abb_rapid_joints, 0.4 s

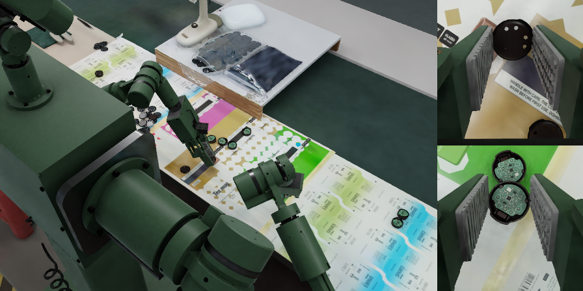R joints 128 -68 36 114 30 -92 -145, 444 -249 45, 42 22 -88, 48 -88 1, 29. L joints -107 -112 148 -95 -2 98 -6, 420 -9 34, 23 -34 -91, -83 -56 0, 27. Camera -212 -578 1022, 52 43 -74, 65 -76 0
T_ROB_R: MoveAbsJ [128.4,-68.2,35.6,114.2,30.4,-91.7,-145.5], vmax, fine, tool0;
T_ROB_R: g_MoveTo 28.9;
T_ROB_L: MoveAbsJ [-107.4,-112.2,147.7,-94.6,-1.6,98.1,-5.5], vmax, fine, tool0;
T_ROB_L: g_MoveTo 27.4;

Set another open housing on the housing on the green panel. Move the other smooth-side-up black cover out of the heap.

T_ROB_R: MoveAbsJ [129.1,-67.3,34.6,114.4,31.1,-91.0,-144.6], vmax, fine, tool0;
T_ROB_R: g_MoveTo 23.5;
T_ROB_L: MoveAbsJ [-106.4,-112.6,148.7,-91.9,-0.5,94.1,-6.0], vmax, fine, tool0;
T_ROB_L: g_MoveTo 40.9;
